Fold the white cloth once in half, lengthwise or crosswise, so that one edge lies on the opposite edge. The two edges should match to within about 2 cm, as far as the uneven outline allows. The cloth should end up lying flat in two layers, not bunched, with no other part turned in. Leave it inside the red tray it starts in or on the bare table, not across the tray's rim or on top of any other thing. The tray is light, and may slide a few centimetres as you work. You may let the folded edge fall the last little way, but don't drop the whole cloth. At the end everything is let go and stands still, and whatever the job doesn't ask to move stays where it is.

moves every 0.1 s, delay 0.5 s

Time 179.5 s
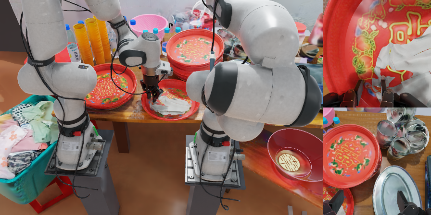C546 R571624494505587550600497495089e548581343 L487719481500600501572501431034e425561455

L495505497498500501489
L495504497498500501489
L495504497
L495504497
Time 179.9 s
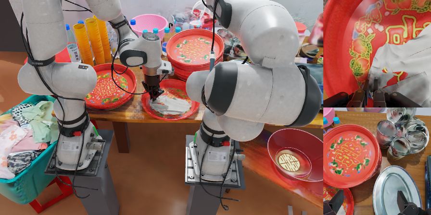C546 R571624494505587550600497495089e548581343 L489719481501600501572500430011e425561455

L495504497
L495504497
L495499497496500495490
L496493497494500488490
L496485496492500482490
L495479497492501480490
L494467499496501486490
L495458499498502491490
L496466498500502496490
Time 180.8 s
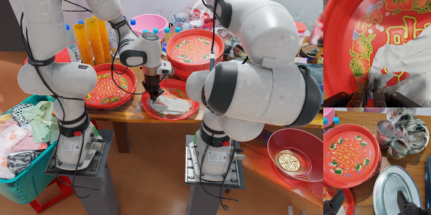C546 R571624494505587550600497495089e548581343 L489719481501600501572500431011e425561456

L493480497e481491479
L491493495500503502490
L491500493499503503490
L491502493499502503490
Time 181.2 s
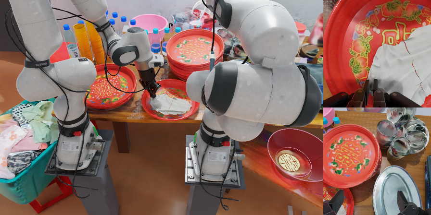C546 R571624494505587550600497495089e548581343 L490713481520598493571481433011e412561457

L491502494499502503490
L490503495499502503490
L491503497500502502490
L493502500
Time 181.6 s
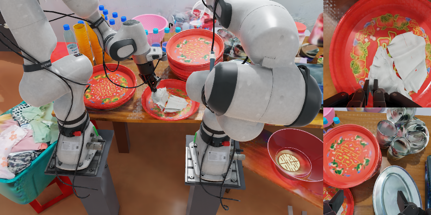C546 R571624494505587550600497495089e548581343 L491705482524597494571478432011e404559453

L495501501
L497501502
L499501502
hold
